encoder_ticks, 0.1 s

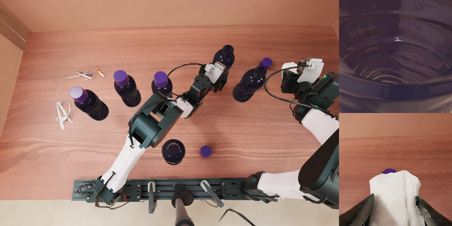R joints -30 94 45 20 -23 -12, 415 -425 155, 89 -8 -44, -10 -99 -1, 44. L joints -43 146 84 53 -2 0, 484 -181 74, 75 -64 -14, -65 -76 0, 75. Camera 58 28 787, 31 1 -95, -2 -100 -2
1701,3117,2564,2278,1784,1917,44,1564,3707,3006,2652,2026,2048,75

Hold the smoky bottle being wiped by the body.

1672,3165,2538,2327,1763,1891,39,1564,3707,3006,2652,2026,2048,69
